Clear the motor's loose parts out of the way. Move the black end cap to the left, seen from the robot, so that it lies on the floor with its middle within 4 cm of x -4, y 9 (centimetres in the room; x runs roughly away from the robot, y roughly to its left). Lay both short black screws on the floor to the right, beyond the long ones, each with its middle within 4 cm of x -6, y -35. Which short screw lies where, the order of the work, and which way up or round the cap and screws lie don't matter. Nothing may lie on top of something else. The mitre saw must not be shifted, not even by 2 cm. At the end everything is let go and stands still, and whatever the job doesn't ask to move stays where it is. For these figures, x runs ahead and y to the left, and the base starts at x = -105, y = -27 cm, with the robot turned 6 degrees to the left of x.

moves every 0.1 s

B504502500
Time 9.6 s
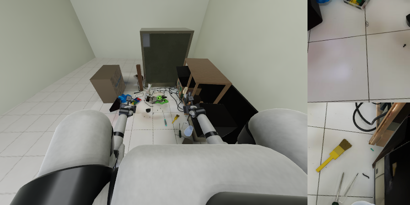C545 R589658392512565575597477505089e581605275 L446657390484565575598522501089e460606273

R497502499 L497500499 B509504500
R497502499 L497500499 B513506499
R497501500 L498500500 B517507499
R497501500 B518508499
R498501499 L498500499 B518508499
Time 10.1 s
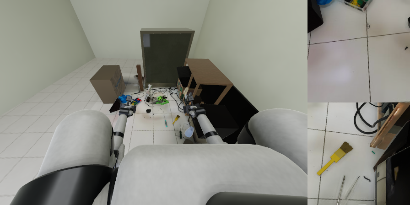C545 R589658392512565575597477505089e582605274 L446657390484565575598522501089e460606272

R498501499 L498500499 B518508499
R498501499 L498500499 B518508500
R497501500 L498501499 B518508500
R497501500 B518508499
R498500500 B518508499
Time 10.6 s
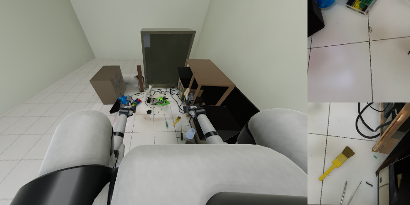C545 R589658392512565575597477505089e582605274 L446657390484565575598522501089e460606272

R498501500 B518508499
R498501500 B518508499
R498501500 B518509499
R498501499 B518509499
R498501499 B518509499
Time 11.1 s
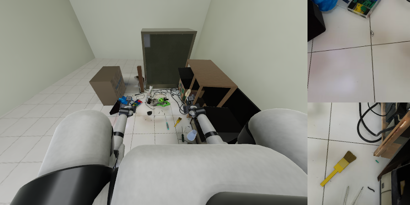C545 R589658392512565575597477505089e582605274 L446657390484565575598522501089e460606272

R498501500 B518508499
R498501500 B518508499
R498500500 B518508499
R498501500 B518508499
R498501500 B518508499
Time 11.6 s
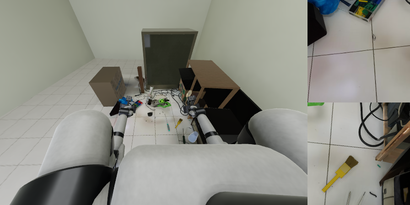C545 R589658392512565575597477505089e582605274 L446657390484565575598522501089e460606272

R498501500 B518508499
R498501499 B518508498
R498501499 B518508498
R498501500 B518508499
R498501500 B518508499
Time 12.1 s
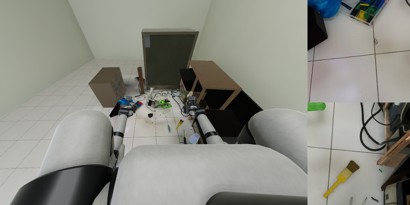C545 R589658392512565575597477505089e582605274 L446657390484565575598522501089e460606272

R498501500 B518508499
R498501499 B518508499
R498501499 B518508499
R498501500 B518508499
R498501500 B518508499
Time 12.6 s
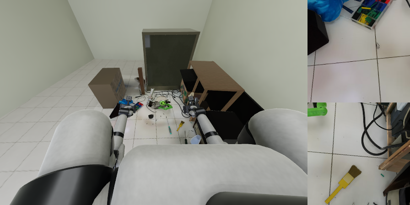C545 R589658392512565575597477505089e582605274 L446657390484565575598522501089e460606272

R498500500 B518509499
R498501500 B518509499
R498501500 B518509499
R498501500 B518508498
R498501499 B518508498
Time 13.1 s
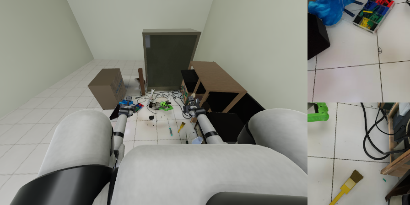C545 R589658392512565575597477505089e582605274 L446657390484565575598522501089e460606272

R498501499 B518508499
B518508499
B518508499
B518508499
B518508499
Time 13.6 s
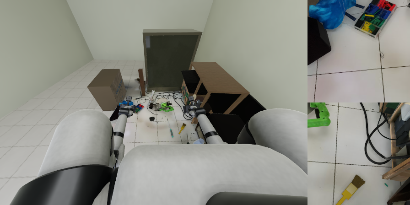C545 R589658392512565575597477505089e582605274 L446657390484565575598522501089e460606272

B518508499
B518508499
B518508499
B518508499
B518508499
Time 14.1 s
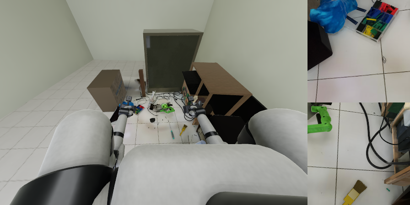C545 R589658392512565575597477505089e582605274 L446657390484565575598522501089e460606272

B518508499
B518508498
B518508498
B518509499
B518509499
